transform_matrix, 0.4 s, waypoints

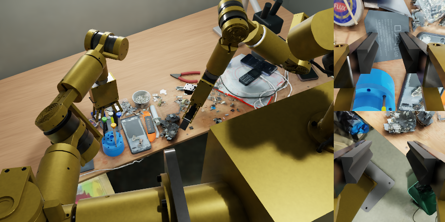R 375 -11 127, 17 20 -97, 64 -76 -4, 45. L 549 206 18, 2 0 -100, 10 -99 0, 28. Camera -207 329 953, 59 -27 -76, -42 -91 0
right matrix: 0.746 0.644 0.169 0.375 0.614 -0.763 0.200 -0.011 0.258 -0.045 -0.965 0.127; gripper: 0.045
left matrix: 0.995 0.102 0.017 0.549 0.102 -0.995 0.001 0.206 0.018 0.000 -1.000 0.018; gripper: 0.028

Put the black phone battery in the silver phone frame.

right matrix: 0.746 0.644 0.169 0.375 0.614 -0.763 0.199 -0.011 0.258 -0.045 -0.965 0.127; gripper: 0.046
left matrix: 0.999 0.035 0.011 0.545 0.035 -0.999 0.003 0.209 0.011 -0.002 -1.000 0.020; gripper: 0.029
